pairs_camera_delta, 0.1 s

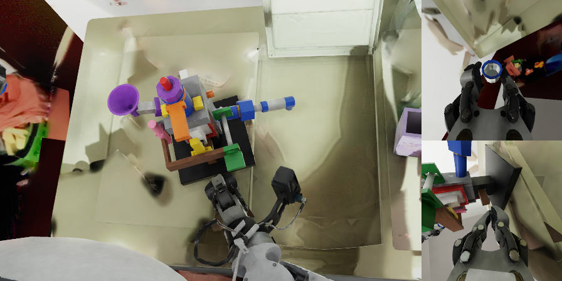R 12 71 839, -33 -67 67, 35 57 74, 0. L -341 -93 706, 39 3 92, -50 85 18, 39. Camera 847, -23 -33 -92

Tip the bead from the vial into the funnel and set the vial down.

R: position x=+0 y=+0 z=+0 | L: position x=-7 y=+11 z=+13 rotation rx=-5.0 ry=+4.7 rz=-5.9 grip=-39
